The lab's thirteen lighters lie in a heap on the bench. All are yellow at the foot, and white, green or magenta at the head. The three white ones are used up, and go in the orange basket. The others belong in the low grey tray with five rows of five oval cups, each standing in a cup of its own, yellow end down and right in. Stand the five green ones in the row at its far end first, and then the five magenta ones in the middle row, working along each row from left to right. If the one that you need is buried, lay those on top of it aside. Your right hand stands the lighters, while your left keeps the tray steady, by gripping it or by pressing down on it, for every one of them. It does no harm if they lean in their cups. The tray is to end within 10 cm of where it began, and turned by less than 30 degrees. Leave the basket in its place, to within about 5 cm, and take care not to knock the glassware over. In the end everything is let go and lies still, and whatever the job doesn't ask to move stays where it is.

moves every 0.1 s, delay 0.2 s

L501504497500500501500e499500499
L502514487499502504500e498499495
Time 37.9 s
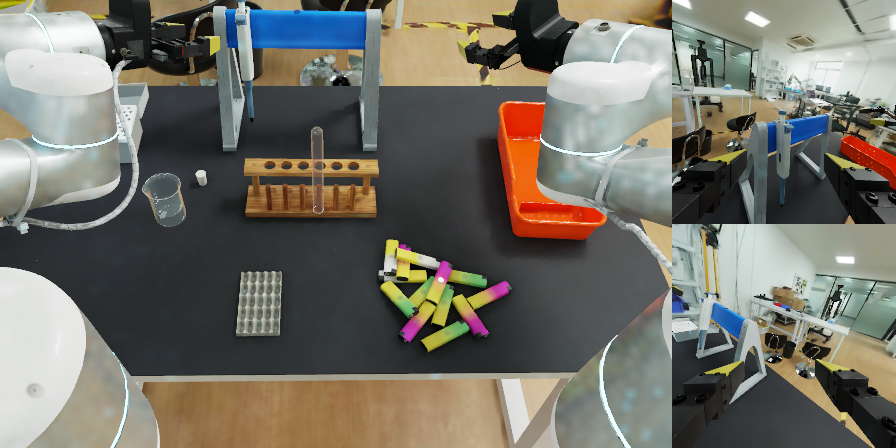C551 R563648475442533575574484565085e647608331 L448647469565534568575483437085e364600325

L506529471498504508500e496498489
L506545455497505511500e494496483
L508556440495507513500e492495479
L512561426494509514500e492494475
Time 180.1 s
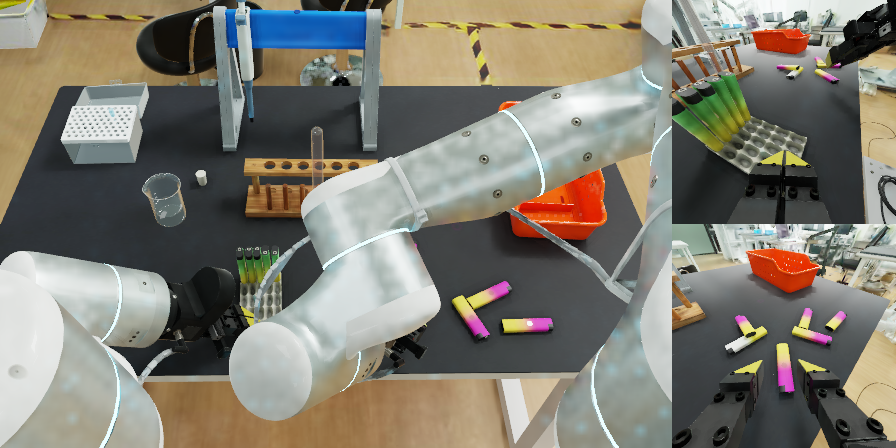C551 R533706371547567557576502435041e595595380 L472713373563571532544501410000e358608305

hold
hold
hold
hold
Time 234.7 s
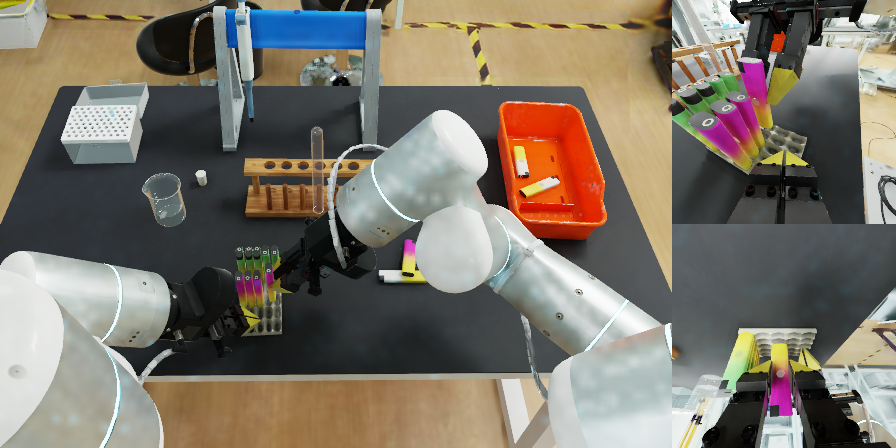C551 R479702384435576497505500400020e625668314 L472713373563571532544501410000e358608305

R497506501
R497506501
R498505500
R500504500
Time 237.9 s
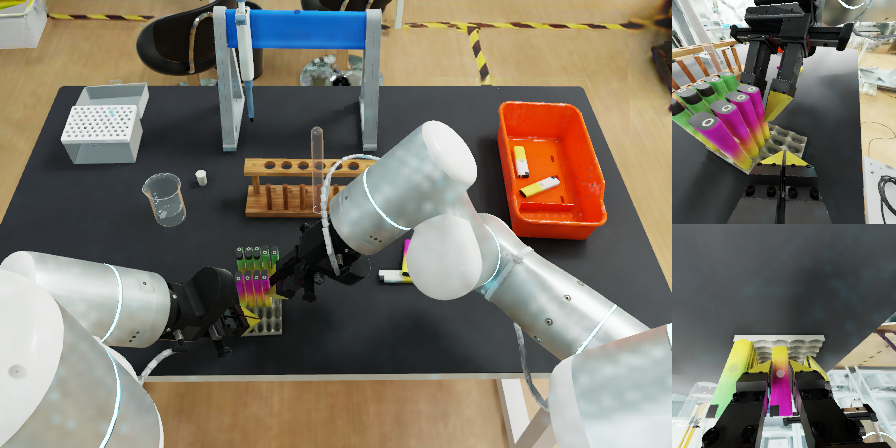C551 R477708384435576496505500400020e623670314 L472713373563571532544501410000e358608305

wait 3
R500500500500504500514
R500500500500508500508
R500500498500505500500
R499499497
R503494499
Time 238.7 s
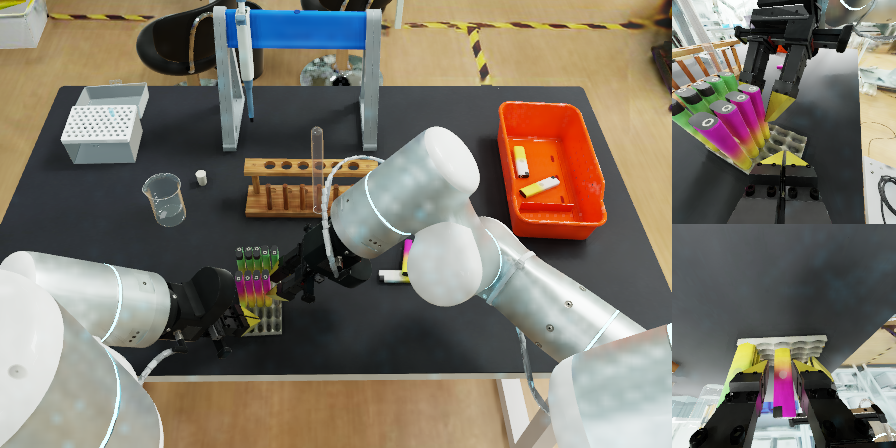C551 R478708385435576501499500400028e623670312 L472713373563571532544501410000e358608305

R508489499
R510486500
R508486501
R507486501
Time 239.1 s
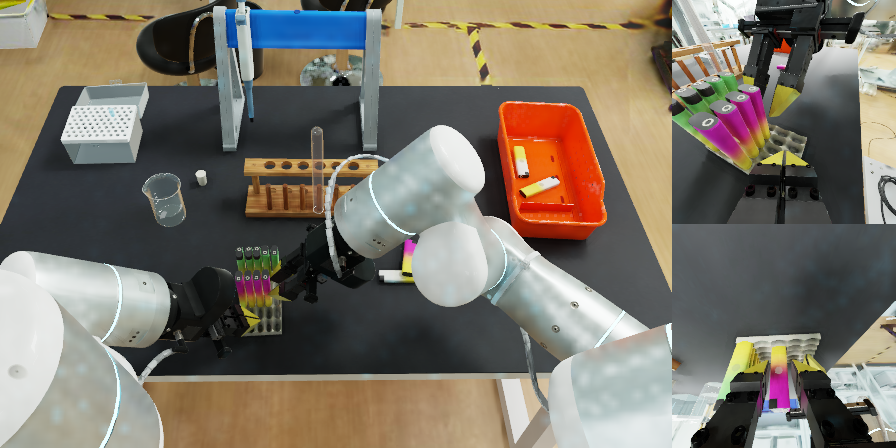C551 R480706384435576500499499400028e624669311 L472713373563571532544501410000e358608305

R507487501
R508476501500501500514
R509465500500501500514
R505472502502500500509
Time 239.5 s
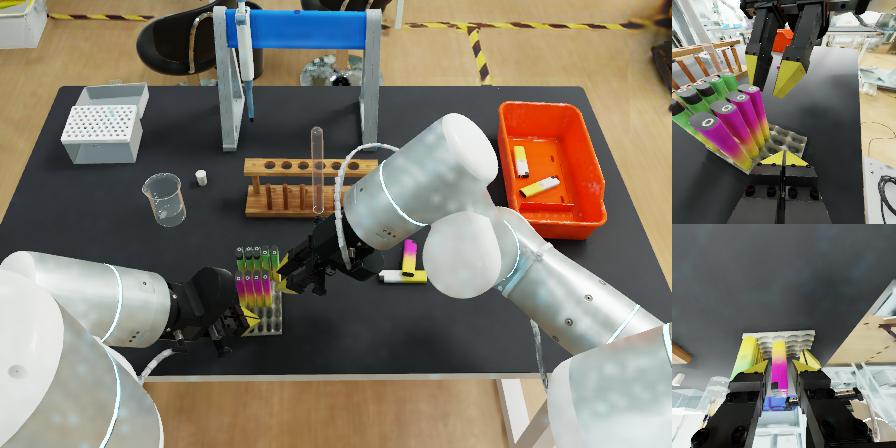C551 R483701384435576500498499400030e627666311 L472713373563571532544501410000e358608305

R501487502
R500498500
hold
hold
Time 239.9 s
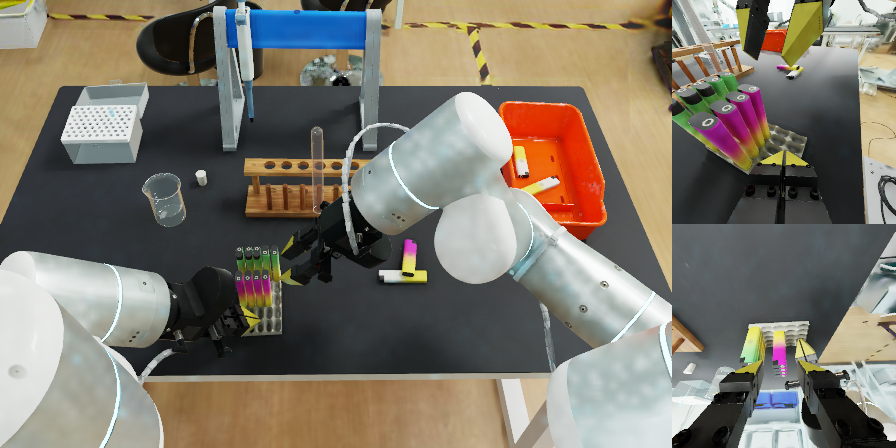C551 R484693384435576501498500400041e629663312 L472713373563571532544501410000e358608305

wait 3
R502501500499500500500e502497502
R508504501496501498500e507489508
R517508503491503495500e513477516
R526513505487505492500e519463525
R533514509484507490500e522450532
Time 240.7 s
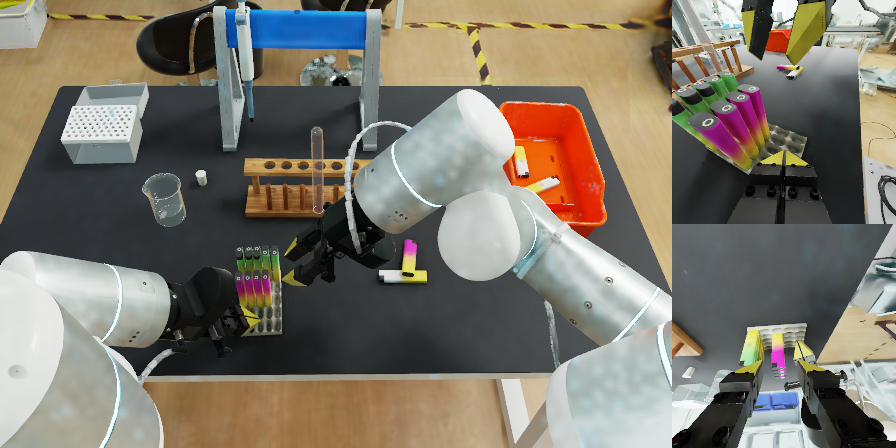C551 R487693383436577498497495400041e632659315 L472713373563571532544501410000e358608305

R539515511482508487500e521438537
R544515512480510484500e517428542
R546512514478513482500e510420545
R546509516477516479500e500415547
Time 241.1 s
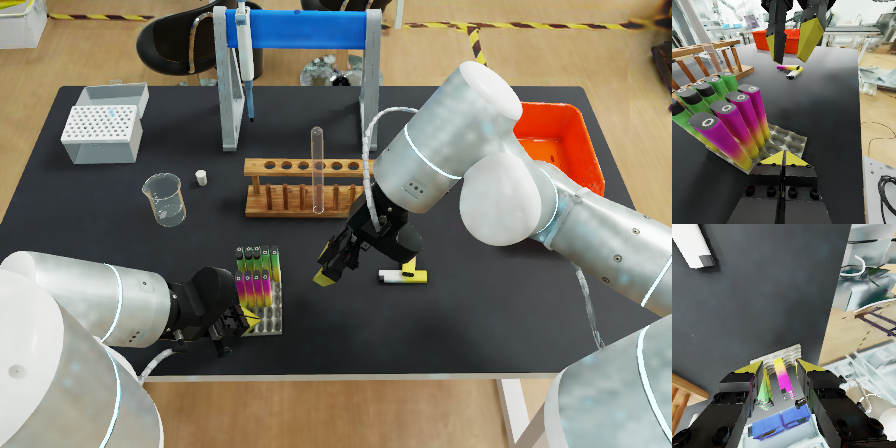C551 R500698385447583485483471406041e639639326 L472713373563571532544501410000e358608305

R545507518477518477500e488412549
R541504520477520476500e476412549
R537503522479522475500e464417547
R533504523480523473500e454424545
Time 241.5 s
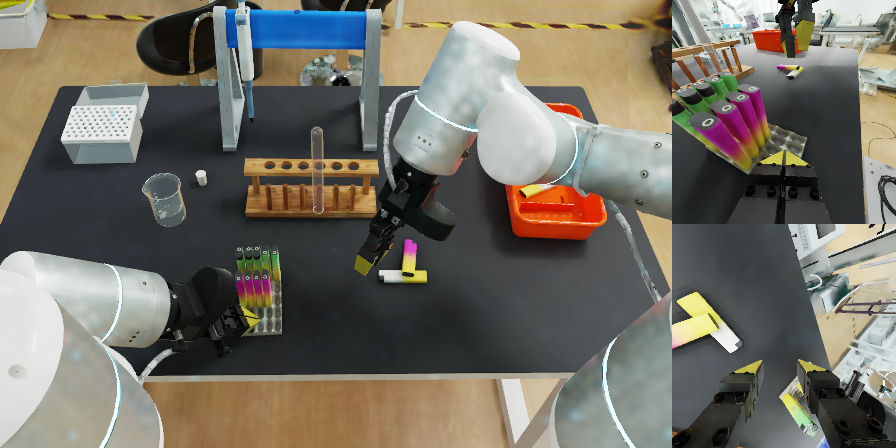C551 R518699390464587466450451429041e639606343 L472713373563571532544501410000e358608305

R527505522482523473500e445434542
R521507523484523474500e440446539
R518510521486523475500e439457534
R516512520489522477500e440469530
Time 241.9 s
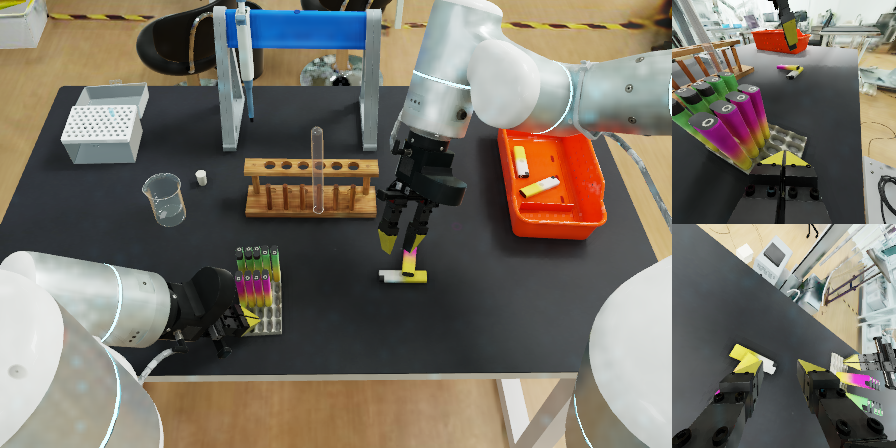C551 R529699398479584450414459468041e622577360 L472713373563571532544501410000e358608305

R514514518491519479500e444479525
R512514516492517482500e451488521
R510514513494514485500e459494517
R509512510496510488500e470497512
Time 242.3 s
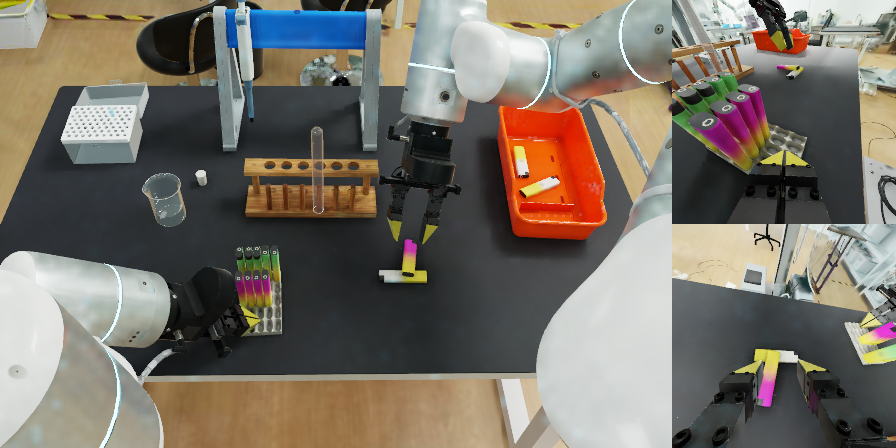C551 R535702405486580441401485503041e601564370 L472713373563571532544501410000e358608305

R506508506498505493500e482500507
R502504504500502497500e492500503
R501501502
hold
